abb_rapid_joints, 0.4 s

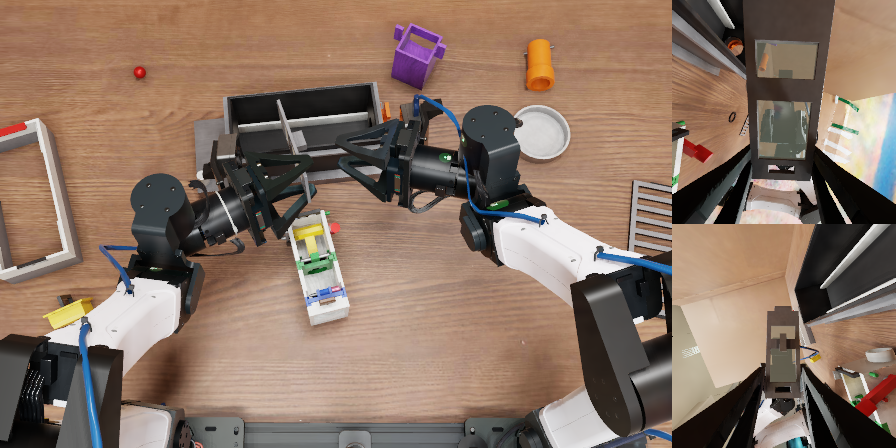R joints 19 100 46 38 -56 91, 357 15 184, 25 96 -16, -26 -9 -96, 40. L joints -9 84 24 52 54 -100, 320 67 190, 47 -88 -7, 29 7 95, 54. Camera 28 35 895, 31 -1 -95, 0 -100 1
T_ROB_R: MoveAbsJ [18.8,99.6,45.8,38.0,-56.1,90.7], vmax, fine, tool0;
T_ROB_R: g_MoveTo 39.7;
T_ROB_L: MoveAbsJ [-8.6,84.5,24.3,52.3,53.8,-100.0], vmax, fine, tool0;
T_ROB_L: g_MoveTo 54.0;

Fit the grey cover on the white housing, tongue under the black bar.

T_ROB_R: MoveAbsJ [18.4,99.8,46.9,37.1,-57.5,91.1], vmax, fine, tool0;
T_ROB_R: g_MoveTo 39.4;
T_ROB_L: MoveAbsJ [-9.4,83.8,24.6,52.0,56.2,-101.4], vmax, fine, tool0;
T_ROB_L: g_MoveTo 12.8;
